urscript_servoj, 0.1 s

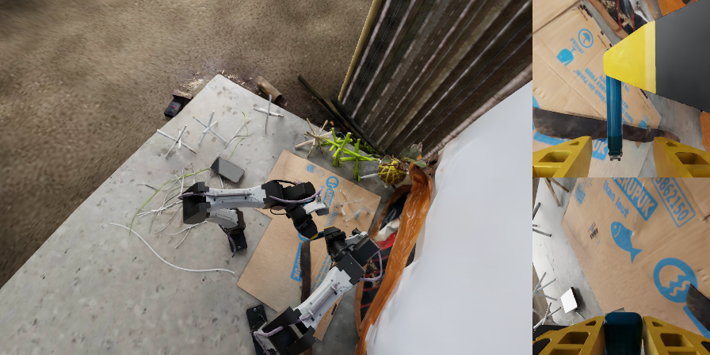R joints 23 102 84 -48 -38 29, 337 47 175, 5 70 -71, 6 -71 -70, 21. L joints -8 66 50 -35 38 -27, 278 70 190, 41 -67 -62, -9 -70 71, 39. Camera 59 -73 1137, 12 38 -92, 96 -29 0
servoj([0.3977, 1.7787, 1.4671, -0.8352, -0.6697, 0.5121]) # right
rq_move(197) # right
servoj([-0.1368, 1.1484, 0.8681, -0.6109, 0.6656, -0.4701]) # left
rq_move(148) # left

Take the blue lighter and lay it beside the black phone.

servoj([0.3976, 1.7787, 1.4671, -0.8352, -0.6686, 0.5121]) # right
rq_move(255) # right
servoj([-0.1759, 1.1748, 0.8492, -0.5475, 0.6086, -0.5450]) # left
rq_move(150) # left
